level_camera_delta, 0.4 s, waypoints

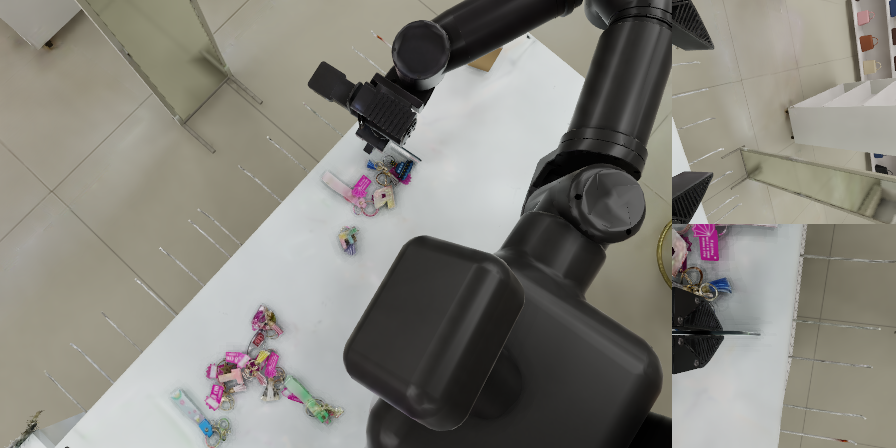R 92 937 324, 12 98 18, 56 -21 80, 3. L -413 754 -206, -42 58 69, 86 1 51, 103. Camera 1007, 0 99 16, 100 0 0

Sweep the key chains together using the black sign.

R462502446499496500497
